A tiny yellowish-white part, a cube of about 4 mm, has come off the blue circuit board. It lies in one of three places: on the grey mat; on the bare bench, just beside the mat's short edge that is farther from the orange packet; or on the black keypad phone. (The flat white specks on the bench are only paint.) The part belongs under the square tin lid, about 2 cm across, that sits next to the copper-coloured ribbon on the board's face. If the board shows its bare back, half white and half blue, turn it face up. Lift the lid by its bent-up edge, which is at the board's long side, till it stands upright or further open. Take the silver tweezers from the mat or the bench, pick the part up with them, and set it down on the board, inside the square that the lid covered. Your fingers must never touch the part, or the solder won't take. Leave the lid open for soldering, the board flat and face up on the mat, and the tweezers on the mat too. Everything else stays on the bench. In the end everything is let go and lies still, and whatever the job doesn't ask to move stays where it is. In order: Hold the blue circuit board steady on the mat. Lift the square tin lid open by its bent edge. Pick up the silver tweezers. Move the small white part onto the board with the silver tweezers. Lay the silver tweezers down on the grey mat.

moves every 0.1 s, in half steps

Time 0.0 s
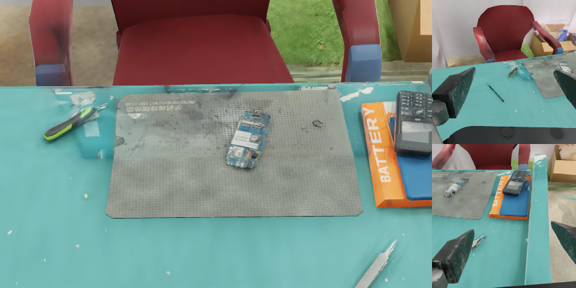C547 R582673394477556580596500527089e642618255 L415643388524529593597498476088e365647239

R483506516495502505500 L522514515498504500500
R469514532492504511500 L544528533496508499500
R455508544493506517500 L551540538492510501500
R471498530498504512500 L527528522494506501500
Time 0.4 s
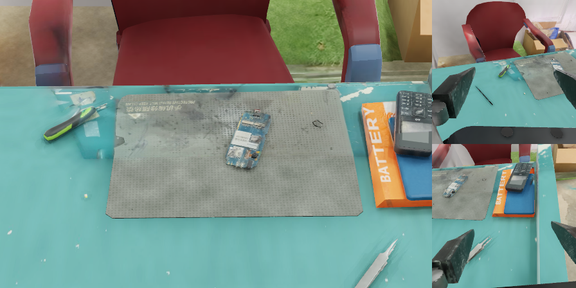C547 R577677399476559577597508524089e641635262 L423647394529531590595496470088e362630245

R467494529498502512500 L523528524493506503500
R468504536494504511500 L542532533494508499500
R455508542494504515500e478552563 L547542537491510503500e519362578
R470504528497504510500e490506539 L527540520493506503500e513436550
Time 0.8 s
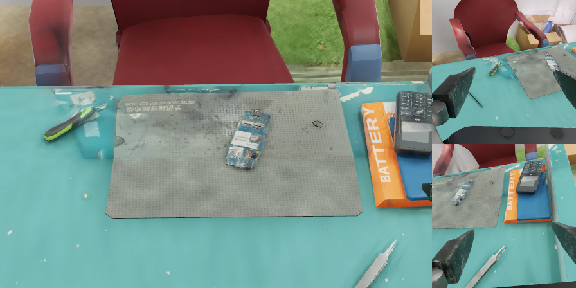C547 R571679405474560576596516521089e638647270 L431652399534534587594495465088e363608254

R476504527495504507489 L529528525496506501494
R467508533492504511489 L544530533494510499494
R458512540492504513492 L551534538494512501500
R472506526495502509500e490494537 L527526524496506501500
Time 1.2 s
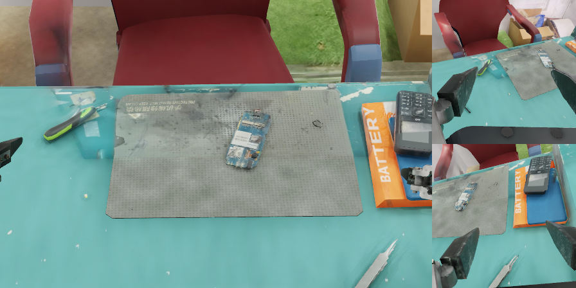C547 R564681411472562573596524517078e633652280 L440658405540538584591494459083e368597269

R472506526495502509486e493484535 L529524525496506501492
R475510535493506509486 L543528535494508499492
R460512540492506513490 L555532539494510499494
R472506526495502507500e487492534 L531522525498506500500
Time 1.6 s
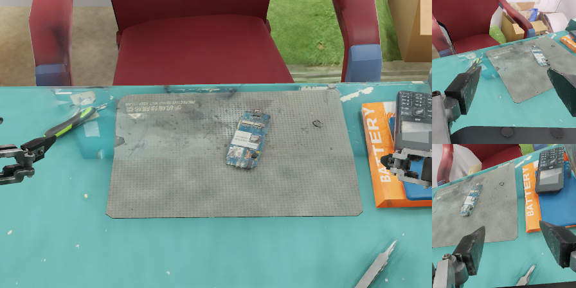C547 R558683417469564571594532512065e630653288 L448664411544540580589492455076e374593281

R474506526495502507486e491480533 L529522525496506499492
R473510534493506509486 L542528533494510499492
R460512538492506513490 L555530541496512501494
R472506524495502509500 L528520526
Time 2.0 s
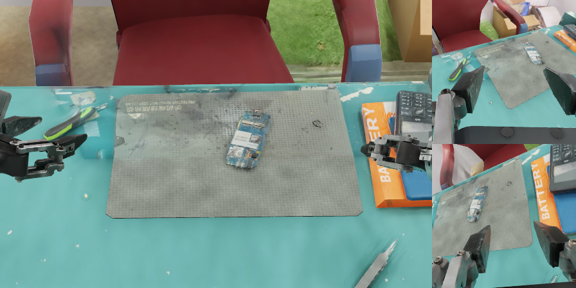C547 R552685423467565569592539508052e626652296 L456669417549543575586490450069e380592292

R476506527495504507486e487482530 L530520527496506499492
R468510536492506511486e482478540 L543528535494508499492
R460514538490504511490 L555534541494510499494
R476508525495502507500 L531522525496506499500
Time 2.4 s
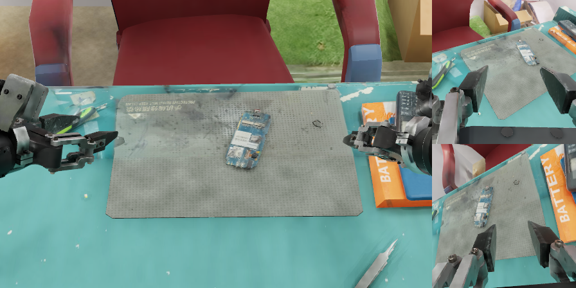C547 R546688429464566566589545503039e622650303 L465674423554545571583487445061e386593302

R476506527495504507485 L527522524496506499492
R469510534492506511486e474486537 L542526533496510499493
R456510540492504513490e469484544 L555534539494512501495
R478506527495504505500 L530520527496506499500
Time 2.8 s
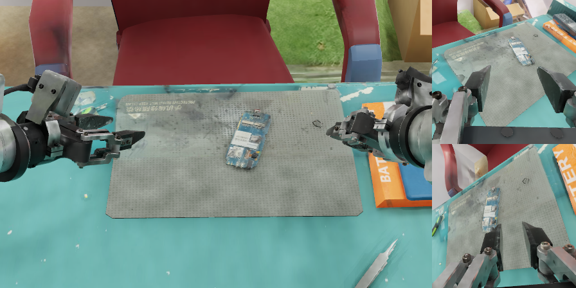C547 R540690435462567564586552498026e617650310 L474680429559548565579485440055e393596311

R476506527495504507486 L528518528498506500492
R467508533492504511486 L539528534496508499492
R458510538492506513490e462490541 L555534539494510499494
R474506526495504507500e480482525 L530520527496506499500
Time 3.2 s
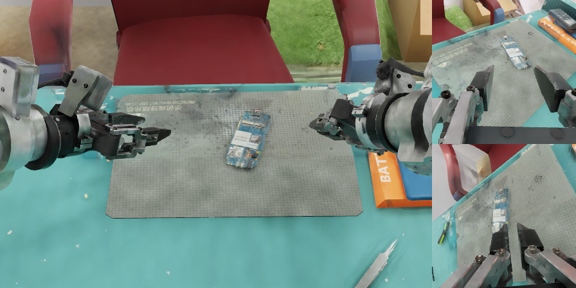C547 R533692441459567562581558492012e611649316 L482685434563550560575483436047e401601319

R478510525495502505488 L528520528496506499493
R471512534492504511488 L541526536494508499493
R460516538490506513494 L555534541494510499495
R476510525495504507500 L528518528498506500500
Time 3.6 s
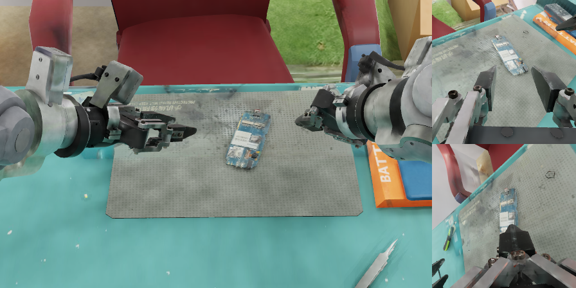C547 R527695447456567560577562487000e604649321 L491690440567551554570480432041e410607327

R480514523495504509500e477490521 L524522528498506502500
R477524531492506513500e468490524 L538534532496508501500
R475534533491506509500 L548540531494510499500
R481524521495504505500 L524526526496506499500
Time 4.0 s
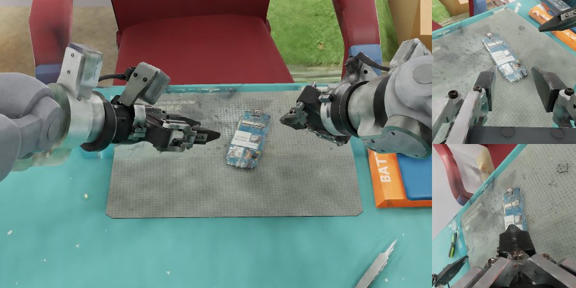C547 R522699452453567558572567481000e598649325 L499697444570553547566477428041e420615332

R485520516497502506500 L512520526
R490522513 L517522521500502500500e521542511
R492526511498502502500 L523528511e521544509
R491524509498500502500e486492510 L516520513
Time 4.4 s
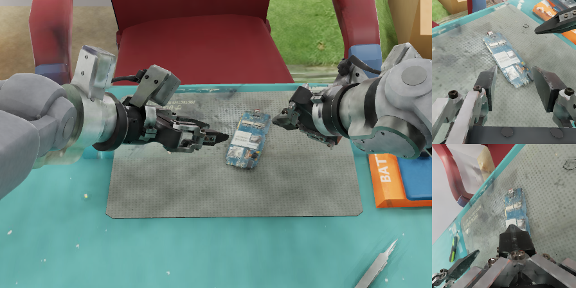C547 R520703454452566558570569480000e594649327 L502702448570554546565477428041e425623335

R493520507e489488508 L513514510
R499512508498502500500 L511512506498502500500
R497506508 L509510505
R495506505 L507510509
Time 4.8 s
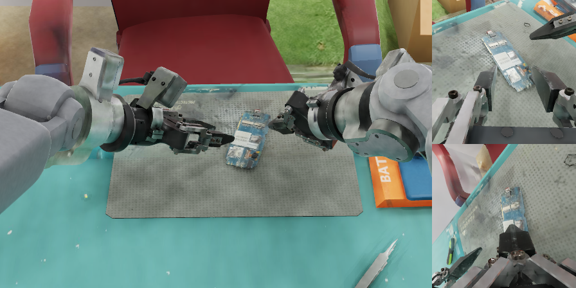C547 R519706456452567557569569478000e592649329 L503704449571554545565476427041e428626336

R495508505 L509512505
R495510505498500502500 L512512504
R495508503 L508506503
Re501488504 Le500514500
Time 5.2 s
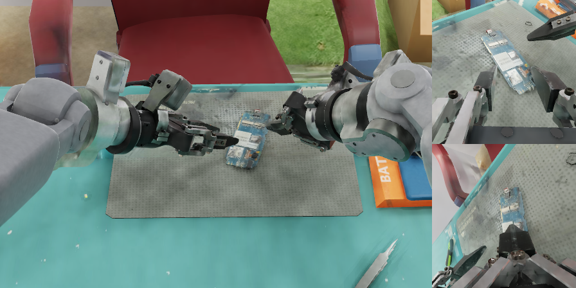C547 R519707457452567557569569478000e590649329 L505706450571554545565476427041e431628336

Re504488503 Le496512499
R504498501
R504498501
hold
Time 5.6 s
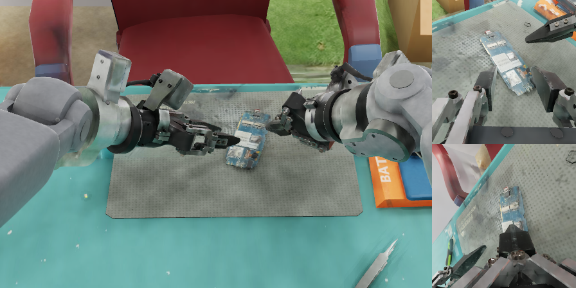C547 R518707456451567556569569478000e590647330 L505706450571554545564476427041e430630336

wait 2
R483510518 L505506497
R467520533 L511512496
R465526529 L517514492
R476524523 L522512491
